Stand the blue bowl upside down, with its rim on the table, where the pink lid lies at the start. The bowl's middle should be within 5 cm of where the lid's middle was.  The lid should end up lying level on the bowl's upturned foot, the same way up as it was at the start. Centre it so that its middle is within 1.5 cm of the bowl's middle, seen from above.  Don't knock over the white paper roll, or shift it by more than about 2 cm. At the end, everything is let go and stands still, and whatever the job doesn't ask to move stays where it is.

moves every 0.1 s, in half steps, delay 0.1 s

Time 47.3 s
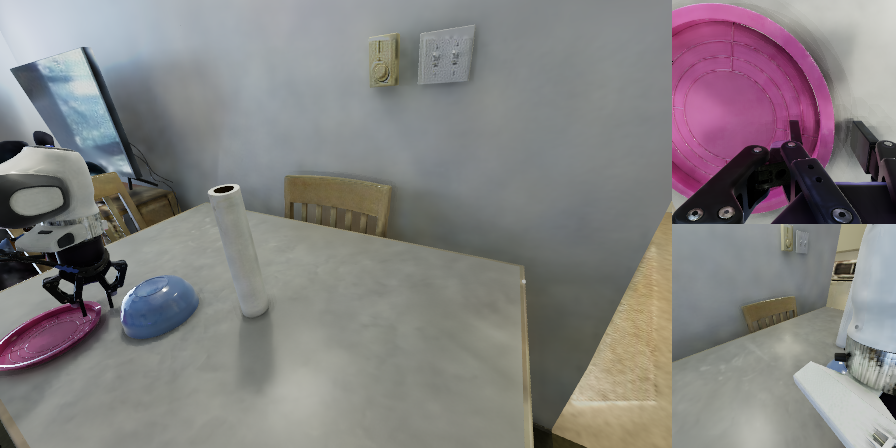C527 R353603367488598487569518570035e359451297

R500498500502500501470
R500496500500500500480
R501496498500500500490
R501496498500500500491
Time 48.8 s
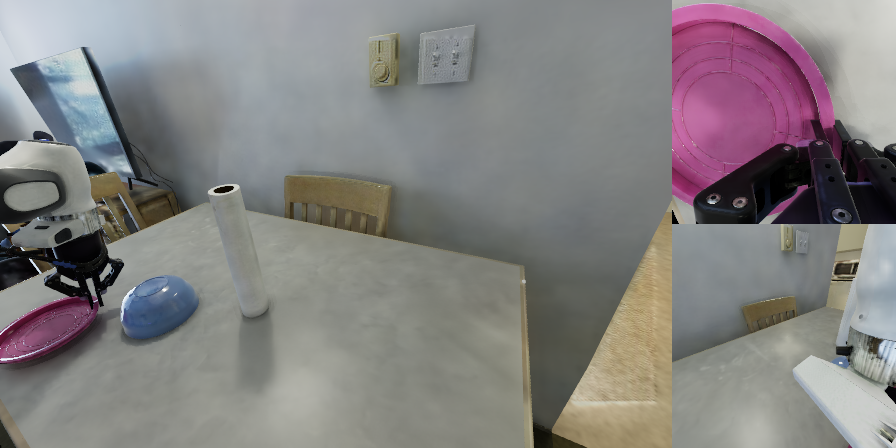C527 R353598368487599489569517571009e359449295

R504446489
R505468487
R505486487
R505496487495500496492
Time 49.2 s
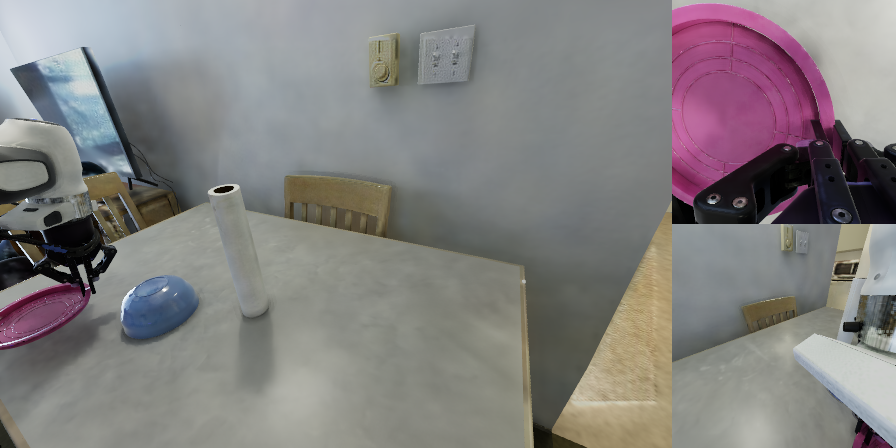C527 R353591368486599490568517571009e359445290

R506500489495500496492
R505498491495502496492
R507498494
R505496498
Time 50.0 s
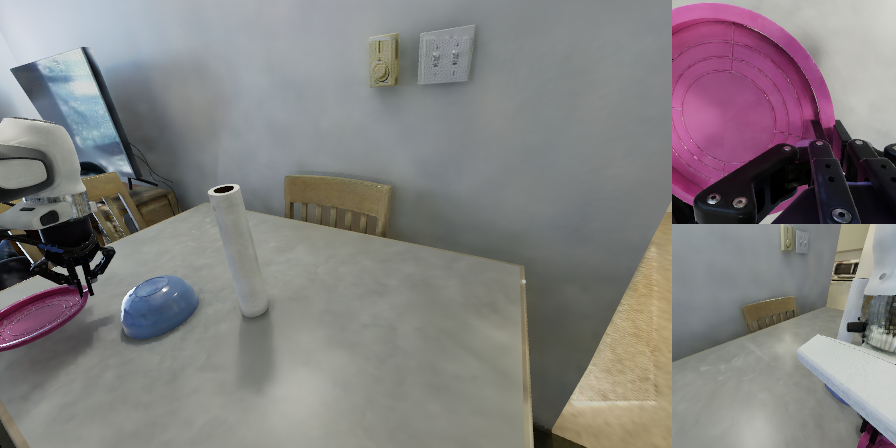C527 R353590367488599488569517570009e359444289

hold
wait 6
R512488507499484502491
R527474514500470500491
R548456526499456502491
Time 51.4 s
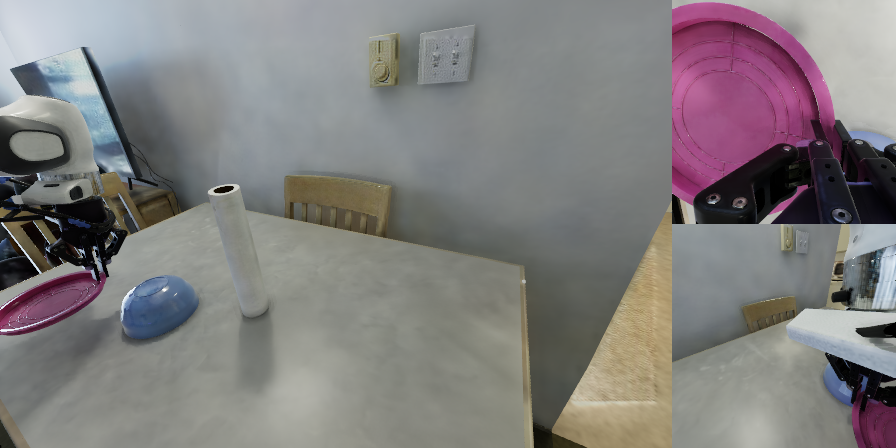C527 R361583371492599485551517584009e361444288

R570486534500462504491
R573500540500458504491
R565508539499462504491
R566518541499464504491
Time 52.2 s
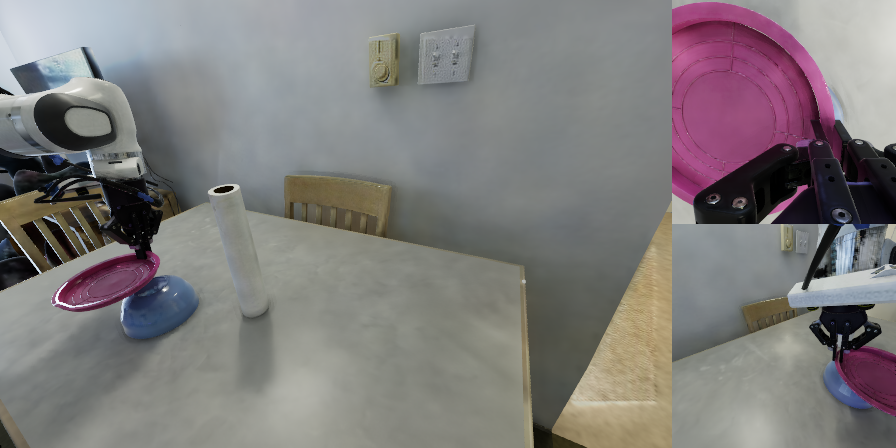C527 R382577380497599484521516596009e366447293

R528518523499480502491
R522516521499480502491
R521516518500480504491
R521516518500480504491
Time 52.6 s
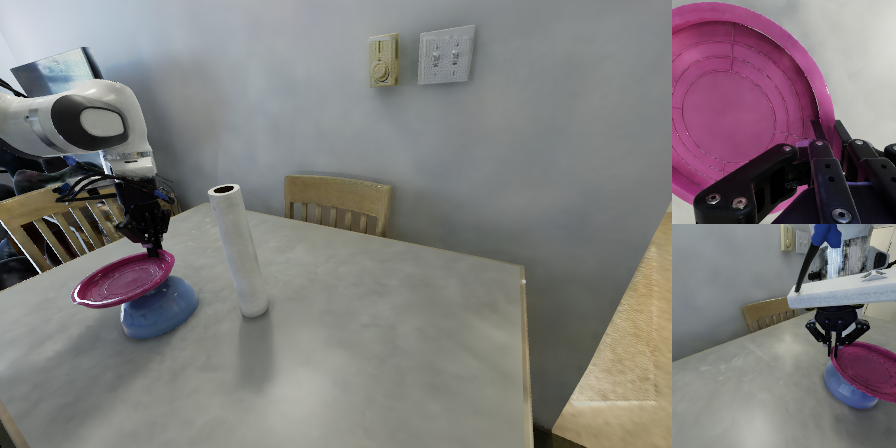C527 R387579383499599483512517598009e367449295

R522516517500480504491
R522516517499480504491
R518516515499482504491
R512514513499486504491
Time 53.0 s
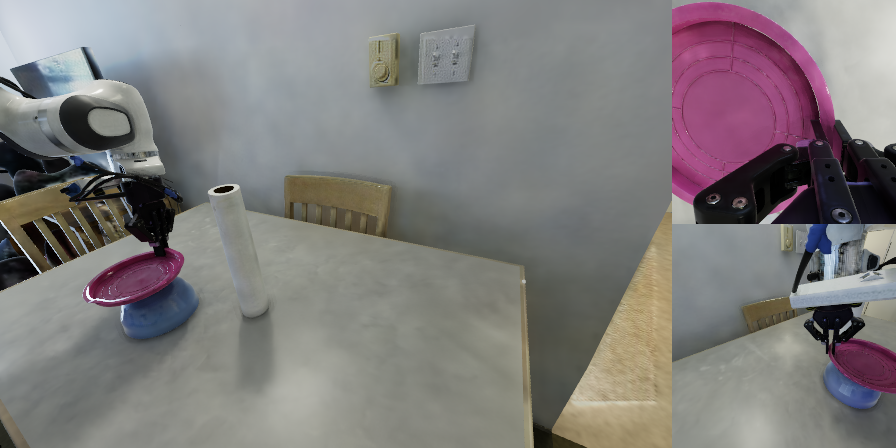C527 R390579385500599483504517599009e368450297

R507514511500490504491
R503514510501494503491
R502512507501494503491
R501512509501494503491
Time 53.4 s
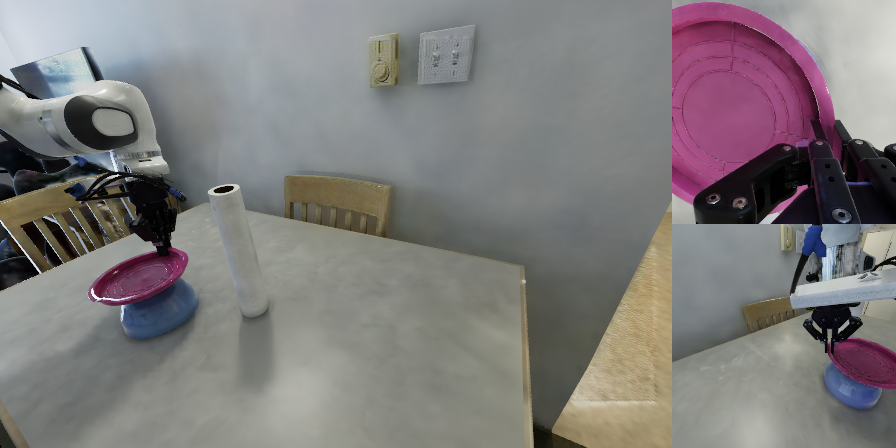C527 R391579385500599483501517599009e369451297

R501512509
R501512509
R502510507
R500508506
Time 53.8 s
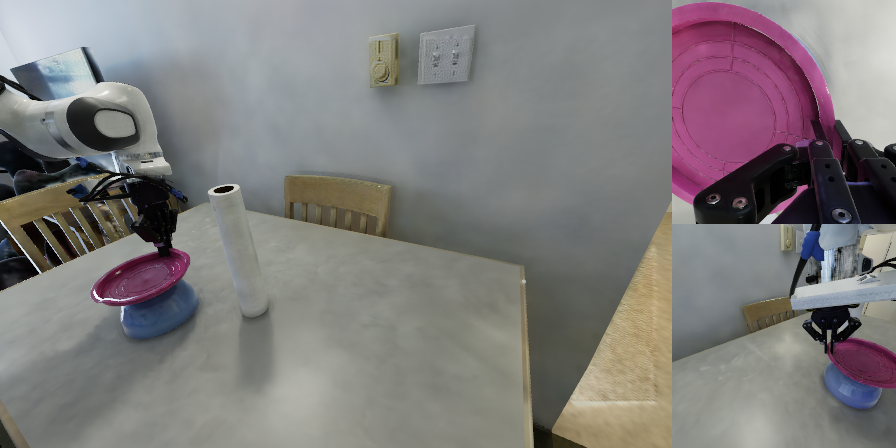C527 R391580385500599483499517599009e369451298

R500504506
R498500506
R497498503
hold
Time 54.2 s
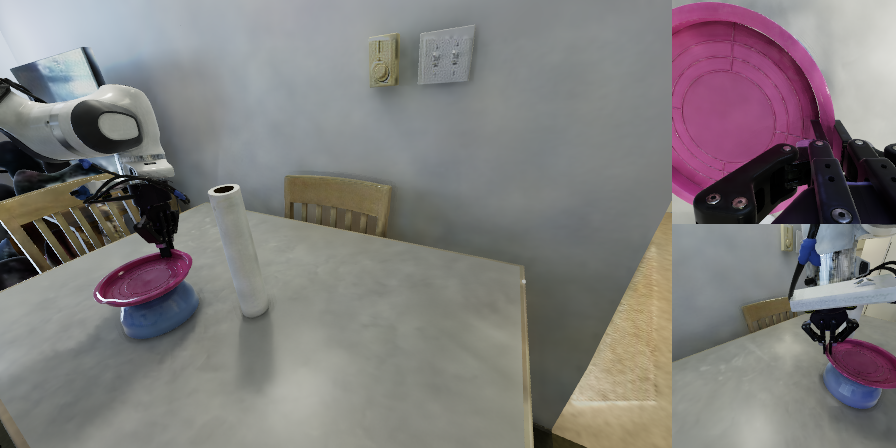C527 R391581386500599483498517599009e370452299

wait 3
R499506497
R500512496
R500518496
R500520496
R500522496
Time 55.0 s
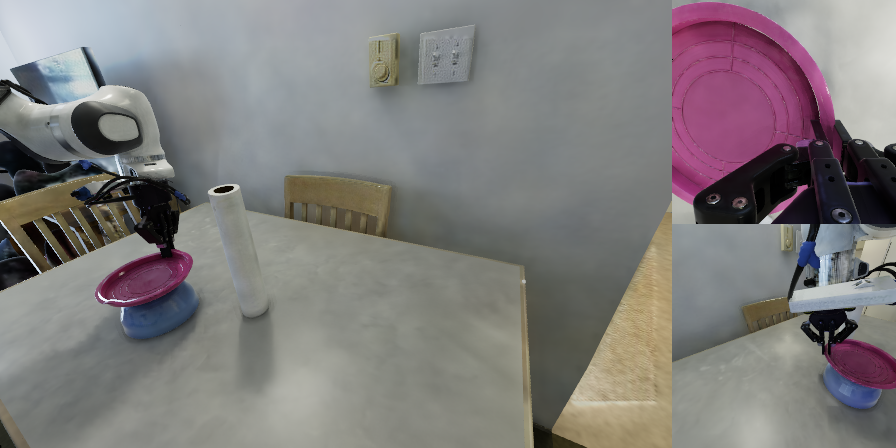C527 R391581387500599484498516599009e370452299

R500522494499502502491
R500516494
R500510496
R497506497
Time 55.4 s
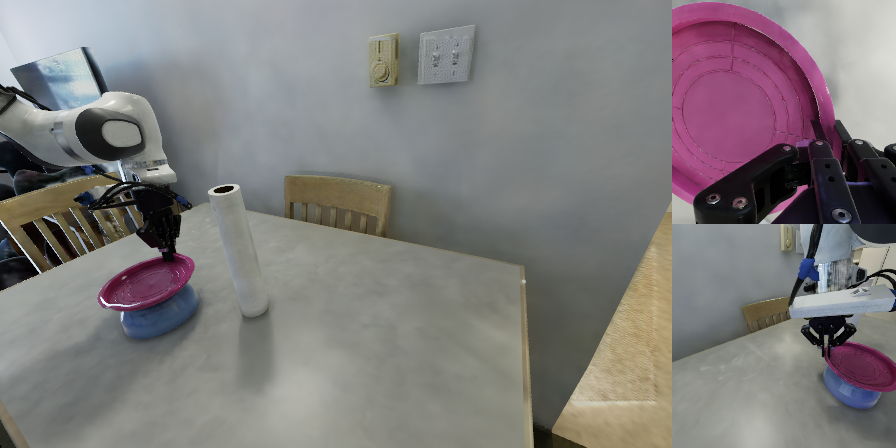C527 R392584386500599483498517599009e370453300

R497504497
R495504496
R495504496
R495504496
R495502496
R497502497
hold
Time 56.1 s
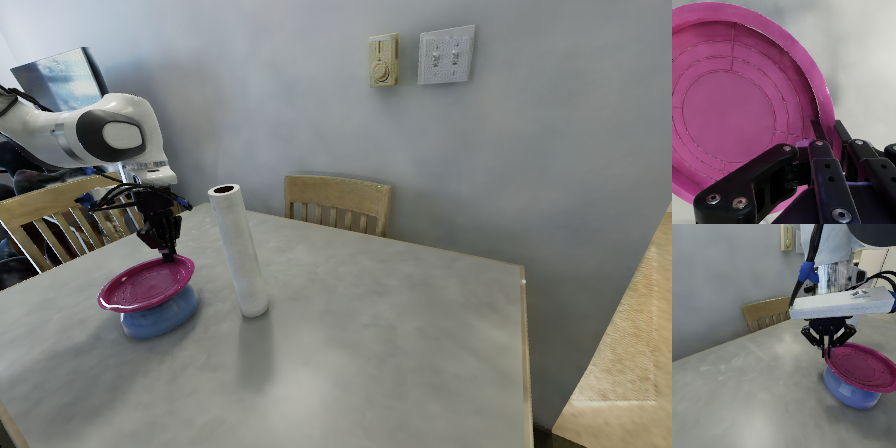C527 R391585386499599483499517599009e370454300

R499500497500500500514
R499500497500500500511
R499500497500500500511
hold
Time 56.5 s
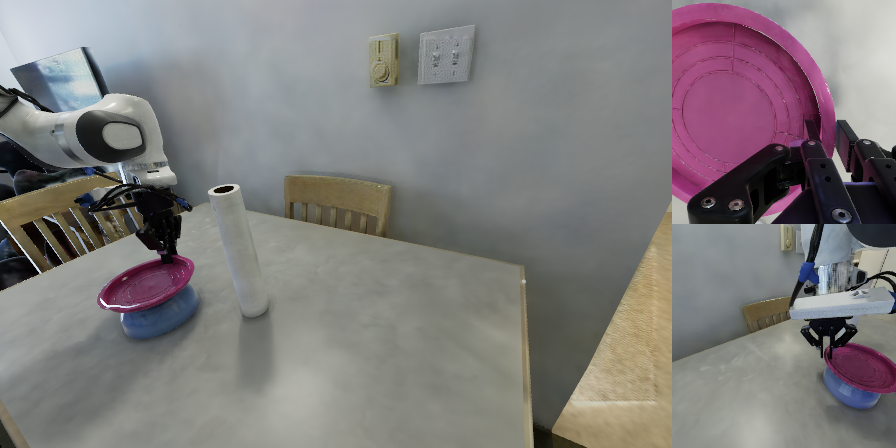C527 R391585386499599483499517599018e370454300

hold
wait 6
R499484502
R500472504
R501442509500500500514
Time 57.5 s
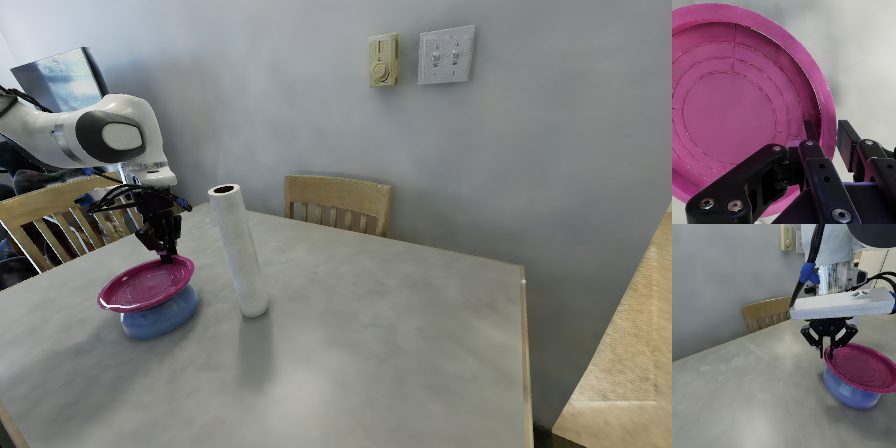C527 R391585386499599484499516599020e370453300

R500420511498500499514
R500390513496500500540
R500370517496500500539
R502374518496500500540
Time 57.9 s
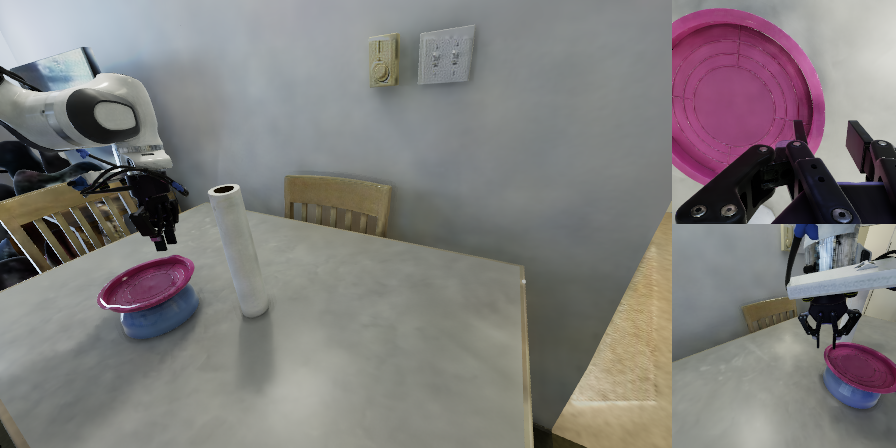C527 R391574388499599485499515599039e369450296

R501388515496500500540
R502430507494500500535
R501466503494500500526
R503492499494500500517
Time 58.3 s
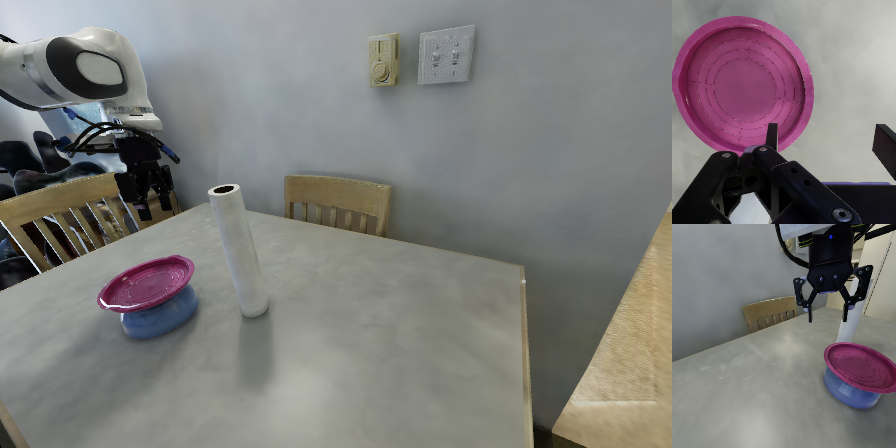C527 R391559391499599486498514599071e369447292

R503502499494500500507
R504502500494500500500
R504502500494502500500
R503502503
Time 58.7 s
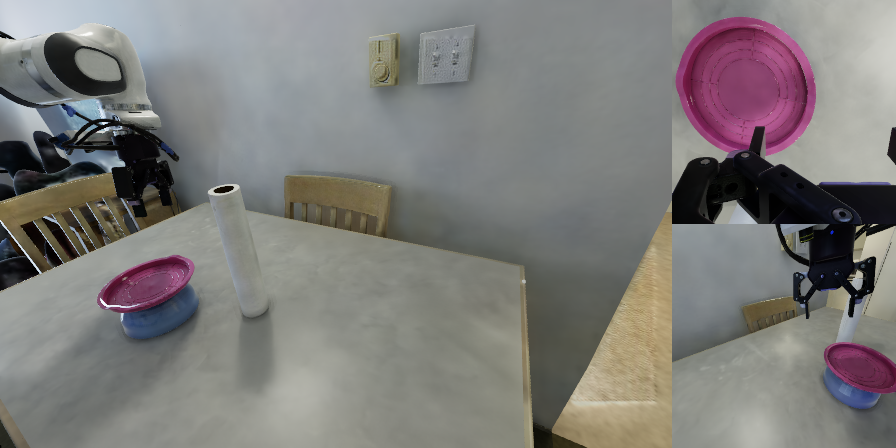C527 R391557390499599485498515599088e368447292

R502502505
R502502507
R500502506
hold
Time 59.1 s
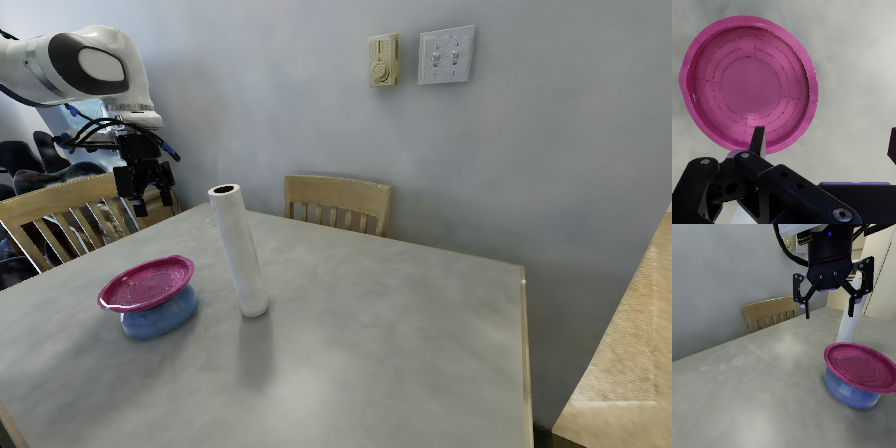C527 R391558390499599483498517599088e368447293

hold
hold
hold
hold
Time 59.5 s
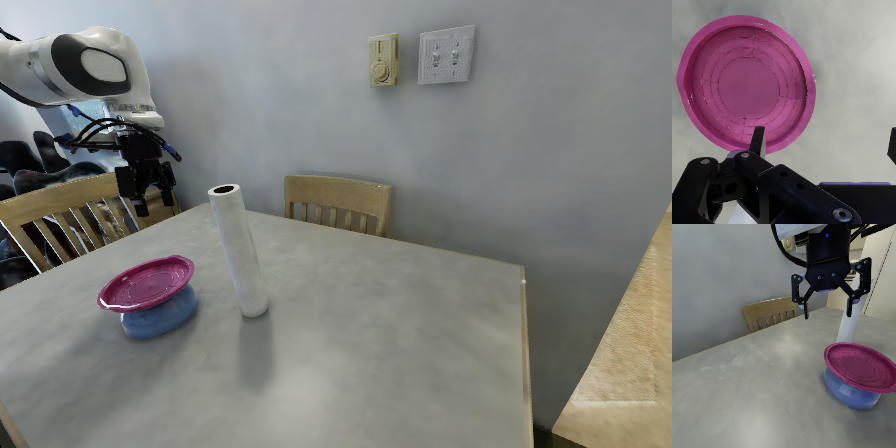C527 R391558391499599483499517599088e368448293

hold
hold
hold
hold
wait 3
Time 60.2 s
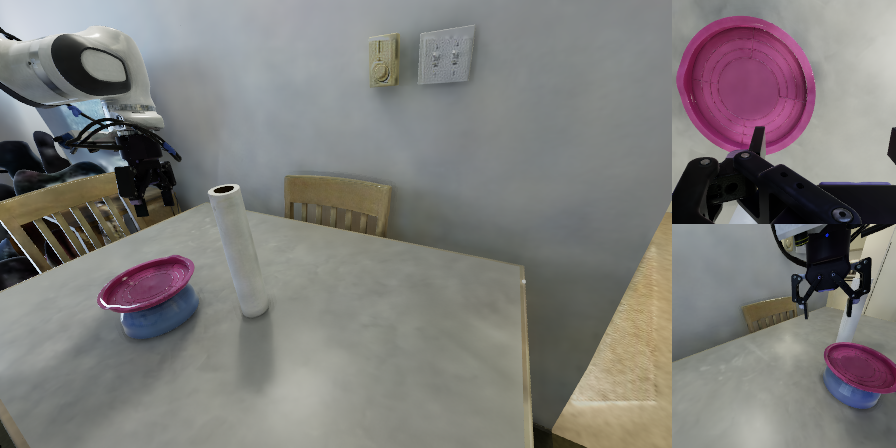C527 R391558391499599483499517599088e368448293

hold
hold
hold
hold
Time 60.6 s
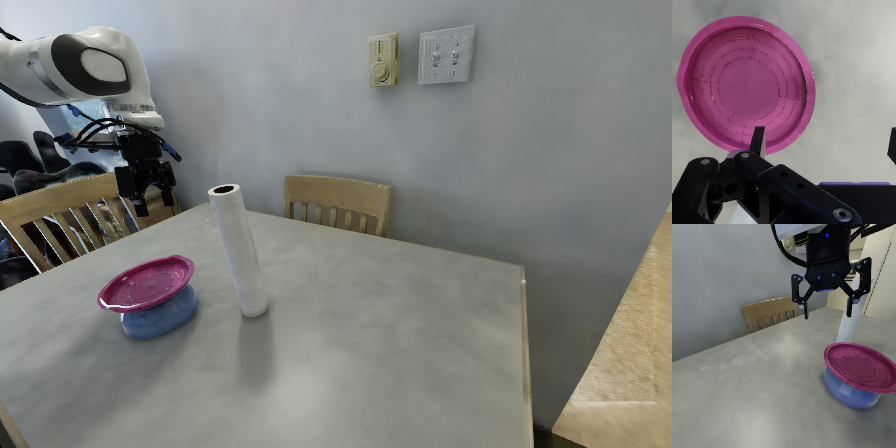C527 R391558391499599483499517599088e368448293

done
